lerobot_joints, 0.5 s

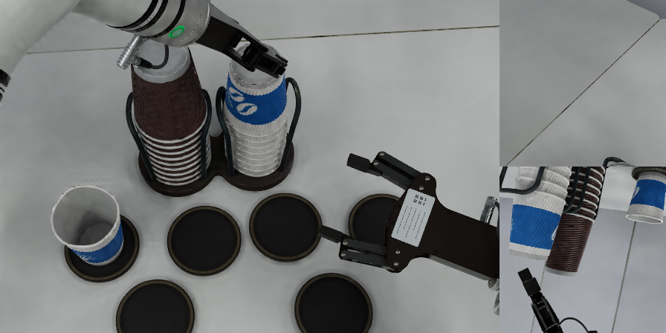R joints 7 91 -127 -75 -14 -50 213, 353 -52 248, 47 88 0, -86 46 -24, 63. L joints -69 -103 86 53 128 75 -159, 533 20 249, 38 -45 -81, -76 -65 0, 63. Camera 110 57 782, 47 -4 -88, -8 -100 0
{"right_j1.pos": 7.0, "right_j2.pos": 91.0, "right_j3.pos": -127.0, "right_j4.pos": -74.7, "right_j5.pos": -13.9, "right_j6.pos": -49.8, "right_j7.pos": 213.2, "right_grip.pos": 99, "left_j1.pos": -69.4, "left_j2.pos": -102.9, "left_j3.pos": 85.5, "left_j4.pos": 53.3, "left_j5.pos": 128.0, "left_j6.pos": 75.3, "left_j7.pos": -158.7, "left_grip.pos": 100}

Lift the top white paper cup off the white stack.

{"right_j1.pos": 7.5, "right_j2.pos": 90.2, "right_j3.pos": -127.9, "right_j4.pos": -75.3, "right_j5.pos": -12.7, "right_j6.pos": -49.0, "right_j7.pos": 226.7, "right_grip.pos": 100, "left_j1.pos": -70.2, "left_j2.pos": -104.3, "left_j3.pos": 85.6, "left_j4.pos": 49.5, "left_j5.pos": 128.2, "left_j6.pos": 72.4, "left_j7.pos": -156.5, "left_grip.pos": 100}
